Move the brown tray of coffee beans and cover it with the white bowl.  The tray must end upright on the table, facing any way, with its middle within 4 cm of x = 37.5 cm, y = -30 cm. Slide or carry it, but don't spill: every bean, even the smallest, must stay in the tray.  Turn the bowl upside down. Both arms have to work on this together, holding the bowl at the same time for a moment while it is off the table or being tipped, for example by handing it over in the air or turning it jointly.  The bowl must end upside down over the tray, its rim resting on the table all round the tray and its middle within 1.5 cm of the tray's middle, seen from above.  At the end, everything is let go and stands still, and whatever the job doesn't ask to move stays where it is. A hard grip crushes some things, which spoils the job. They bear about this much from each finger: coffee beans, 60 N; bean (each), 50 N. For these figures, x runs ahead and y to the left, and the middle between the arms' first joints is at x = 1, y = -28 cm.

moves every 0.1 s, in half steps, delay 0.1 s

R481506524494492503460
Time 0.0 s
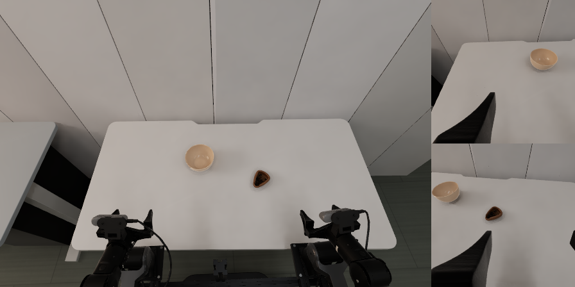C557 R577681305484554583598503517100 L433679302502548588600498499100

R464512546489484507460
R450514565487478511461
R460508550491482507480
R456506551493488507493
R455510557494490503500
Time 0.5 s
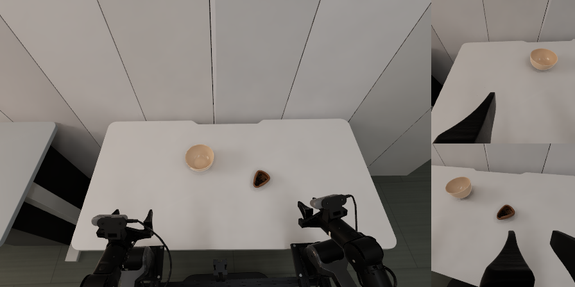C557 R570683313472560575596510527047 L433679302502548588600498499100

R446514566494486503500
R456508547498490504500
R452508547498492504500
R448512550494492501500
R437514559494490501500
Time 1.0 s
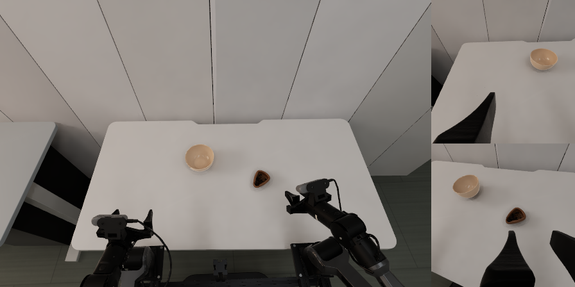C557 R561686323465564569593514534047 L433679302502548588600498499100

R454502545498492500500
R450498546498492500500
R444502550496492498500
R433508558492490497500
R450502544496494500500
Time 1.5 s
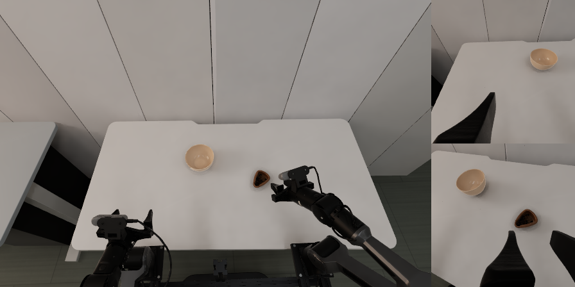C557 R551690332463569562591516537047 L433679302502548588600498499100

R450504544494494497500
R444512548491494495500
R433514558489494495500
R448510544493494495500
R450512544493496495500
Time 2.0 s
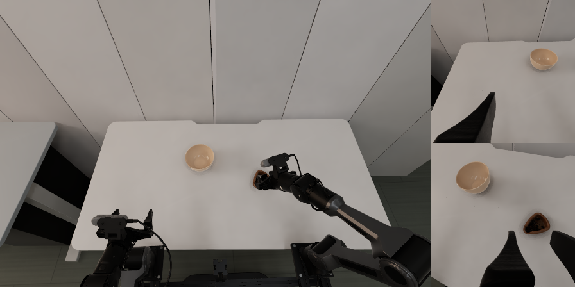C557 R540695341464577553591515539047 L433679302502548588600498499100

R448516550489496493500
R439524557485496490500
R455520541487496490500
R455522539487496490500
R450526544485496490500
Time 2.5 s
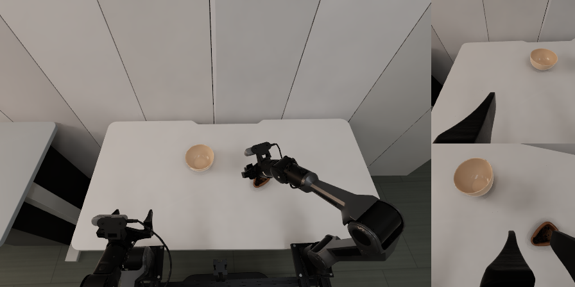C557 R530699351468583546591514539047 L433679302502548588600498499100

R443530554483496488500
R457522537487498490500
R456524535489498491500
R451528540489498491500
R442532551487498490500
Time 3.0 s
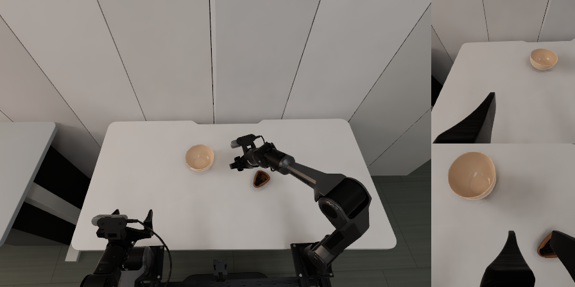C557 R520705361473589537591511539047 L433679302502548588600498499100

R459522537491498493500
R458522535493496493500
R451526540493496495500
R442530547495496495500
R456524533495496495500
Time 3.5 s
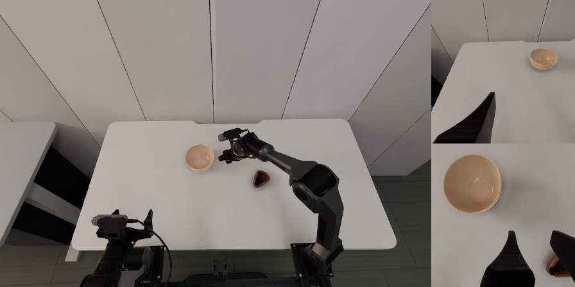C557 R511712371478592531592509539047 L433679302502548588600498499100

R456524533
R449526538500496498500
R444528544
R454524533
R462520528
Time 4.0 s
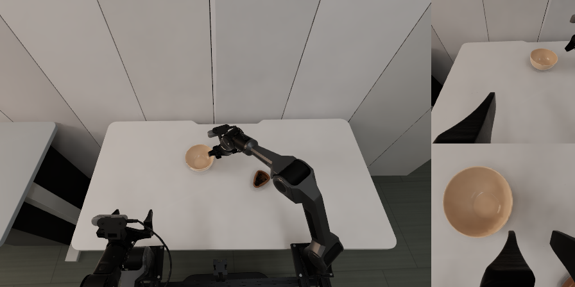C557 R501719379478593530591508540047 L433679302502548588600498499100

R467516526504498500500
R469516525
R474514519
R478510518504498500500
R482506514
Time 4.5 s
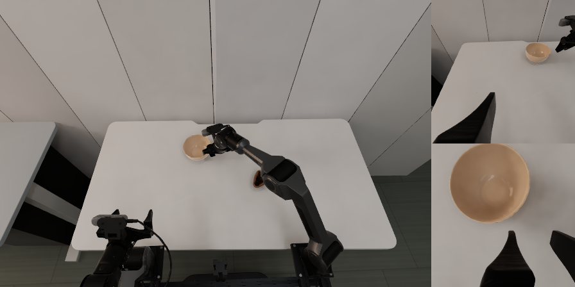C557 R494723385477593530591509541047 L433679302502548588600498499100

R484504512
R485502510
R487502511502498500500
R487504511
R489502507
